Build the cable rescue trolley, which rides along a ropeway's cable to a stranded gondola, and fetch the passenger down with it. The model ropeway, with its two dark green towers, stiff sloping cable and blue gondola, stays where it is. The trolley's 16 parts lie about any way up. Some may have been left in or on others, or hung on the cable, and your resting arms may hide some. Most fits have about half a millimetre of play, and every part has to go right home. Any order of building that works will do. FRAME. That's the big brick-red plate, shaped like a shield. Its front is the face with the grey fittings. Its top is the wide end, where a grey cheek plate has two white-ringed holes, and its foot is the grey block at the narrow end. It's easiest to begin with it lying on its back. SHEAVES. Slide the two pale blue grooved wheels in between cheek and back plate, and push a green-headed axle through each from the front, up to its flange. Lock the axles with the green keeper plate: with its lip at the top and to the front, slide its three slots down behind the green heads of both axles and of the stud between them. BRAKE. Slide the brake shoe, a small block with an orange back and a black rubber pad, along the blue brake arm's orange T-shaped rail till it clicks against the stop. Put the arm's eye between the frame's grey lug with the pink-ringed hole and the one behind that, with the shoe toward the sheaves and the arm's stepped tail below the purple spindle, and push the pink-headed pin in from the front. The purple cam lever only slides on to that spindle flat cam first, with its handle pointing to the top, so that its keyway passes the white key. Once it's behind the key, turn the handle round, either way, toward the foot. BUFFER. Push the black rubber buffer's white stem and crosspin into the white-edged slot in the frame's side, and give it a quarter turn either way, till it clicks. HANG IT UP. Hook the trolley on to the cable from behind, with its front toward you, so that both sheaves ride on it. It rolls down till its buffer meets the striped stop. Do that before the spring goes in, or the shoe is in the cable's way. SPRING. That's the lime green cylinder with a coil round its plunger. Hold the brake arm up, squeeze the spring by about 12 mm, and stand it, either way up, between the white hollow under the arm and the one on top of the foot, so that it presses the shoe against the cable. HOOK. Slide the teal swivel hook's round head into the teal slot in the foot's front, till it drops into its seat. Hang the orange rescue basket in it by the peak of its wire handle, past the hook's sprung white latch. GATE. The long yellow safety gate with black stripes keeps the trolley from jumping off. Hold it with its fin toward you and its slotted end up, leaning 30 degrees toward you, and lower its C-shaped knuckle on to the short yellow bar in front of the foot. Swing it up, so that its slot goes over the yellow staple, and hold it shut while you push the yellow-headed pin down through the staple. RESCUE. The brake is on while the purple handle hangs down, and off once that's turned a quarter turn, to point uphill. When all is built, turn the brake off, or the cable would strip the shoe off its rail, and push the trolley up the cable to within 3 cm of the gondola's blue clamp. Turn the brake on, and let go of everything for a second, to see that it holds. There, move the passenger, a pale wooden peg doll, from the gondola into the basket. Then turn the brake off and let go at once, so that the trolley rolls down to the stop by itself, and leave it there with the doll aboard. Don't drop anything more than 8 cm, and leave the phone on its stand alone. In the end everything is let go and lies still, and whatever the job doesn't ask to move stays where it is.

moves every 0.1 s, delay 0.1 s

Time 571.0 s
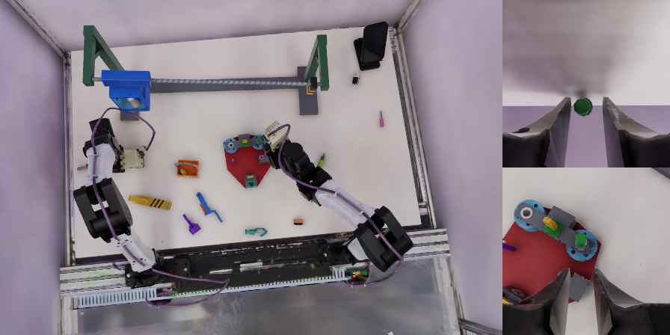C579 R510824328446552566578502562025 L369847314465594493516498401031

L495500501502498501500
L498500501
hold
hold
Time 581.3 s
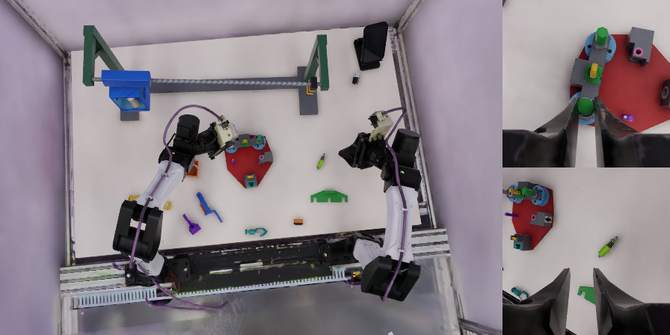C579 R565804320445561557583549527025 L484825332580550533537502407014

L499501502
L498500503
L498500503
L498499503
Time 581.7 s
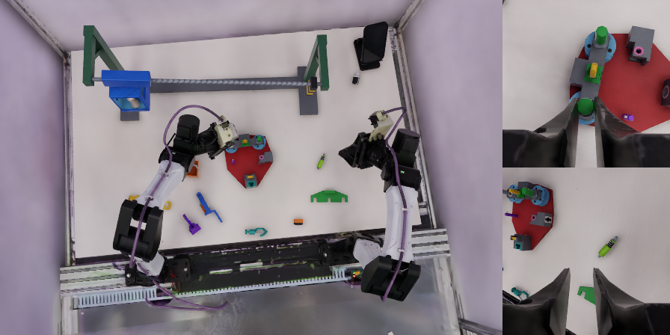C579 R565804320445561557583549527025 L484826332580550532536502407014

L500497502
L500497502
L500497502
L499497502
L500497502
L500497502
L500497502
L500497502
L500497502
L500498501
hold
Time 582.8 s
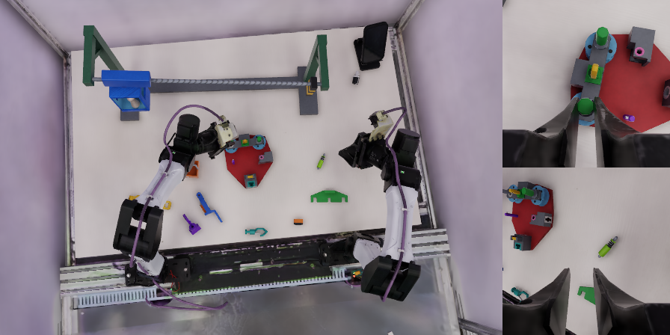C579 R565804320445561557583549527025 L484825333580550532536502407014

hold
hold
L499500499
L498500499500499500490
L498500499
L498500499
L498500499
L498500499
L498501499
L498501499
L498501499
L498500499
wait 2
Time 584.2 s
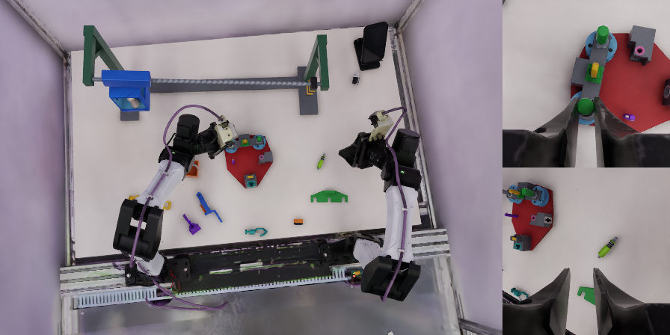C579 R565804320445561557583549527025 L483826332580550532536502407014

L500498500
L500497501
L500497501
L500496501
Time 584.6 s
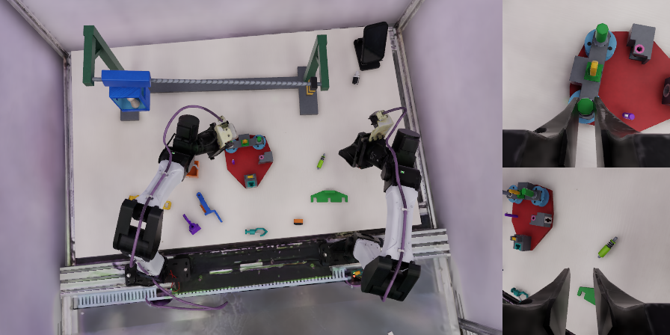C579 R565804320445561557583549527025 L483826332580550532536502407014

L500496501
L500497501
L500498501
hold
hold
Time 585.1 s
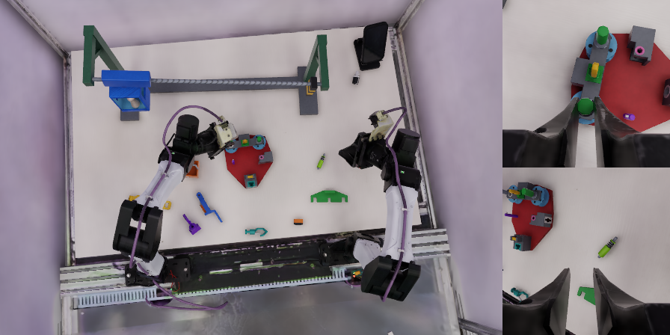C579 R565804320445561557583549527025 L483825332580549533536503407014

hold
L500502500
L500504500499500500490
L500506500
L500508499498500501490
L499510499
L500512499496500501490
L499514499496500501490
L499515499496500501490
L499515498496500501490
L499515498496500501490
L500515498496500501490
L499515498496500501490
L500515498496500501490
L500515498496500501490
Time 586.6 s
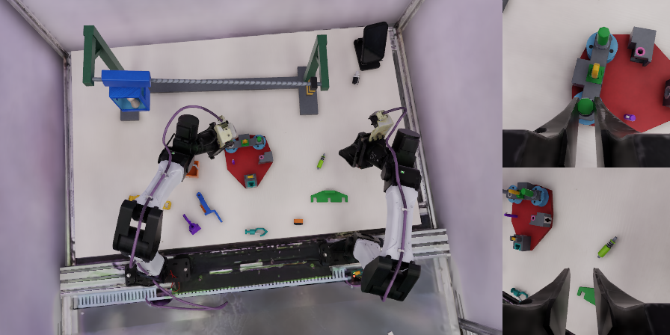C579 R565804320445561557583549527025 L483825333580549533536503407014

L499513498496500501490
L500507499
L500502499
hold
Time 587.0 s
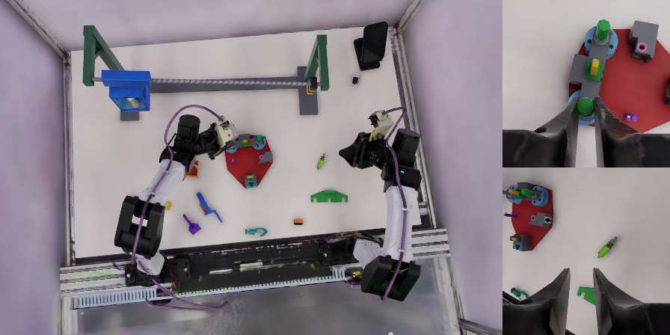C579 R565804320445561557583549527025 L483828332580551532536501407014

hold
L499506499
L499511499
L499515500
L499517499
L500520499
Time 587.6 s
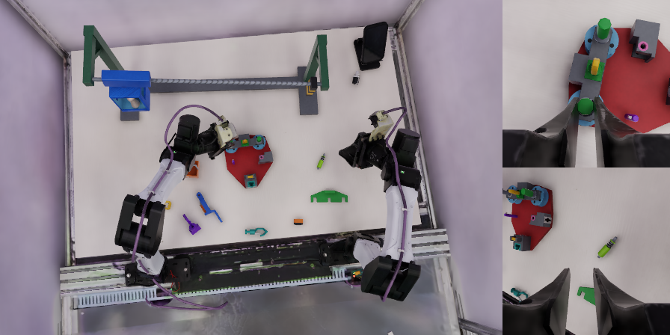C579 R565804320445561557583549527025 L483829333580550531536500407014

L500523499
L500525499
L498524500499499503490
L498512501501499503490
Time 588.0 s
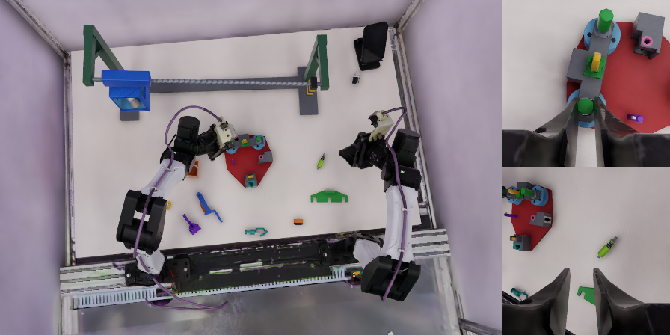C579 R565804320445561557583549527025 L483834333581550531537498407014

L498508502502498503490
L497509502502498504490
L497509502502498504490
L497509502502498504490
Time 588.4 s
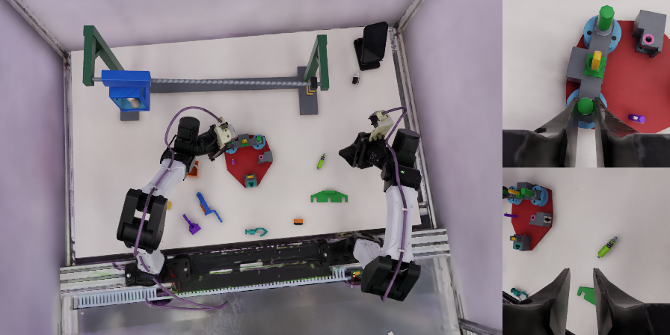C579 R565804320445561557583549527025 L483835333581550531537498407014

L497508502501498503490
L497508502501498503490
L498506502501499503490
L499505501501499503490
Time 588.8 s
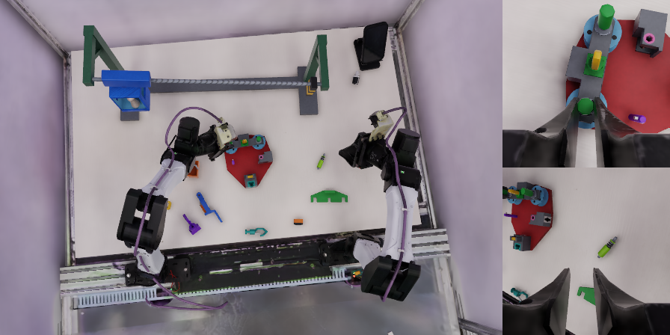C579 R565804320445561557583549527025 L483835333581550531537498407014

L499504500
L499503500501500502490
L499503500
L499502500
L499501500
L499500500
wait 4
L499500500501500501514
L499500500501500501512
L499500500501500501511
L500499497
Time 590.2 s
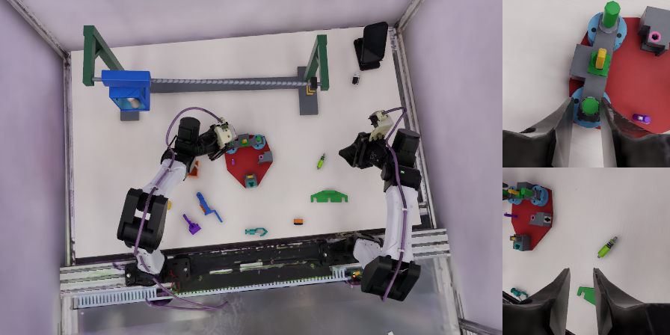C579 R565804320445561557583549527025 L482835333579551533538500408025

L501499497
L501500497
L491490493
L480480489
L471471486
L467459488
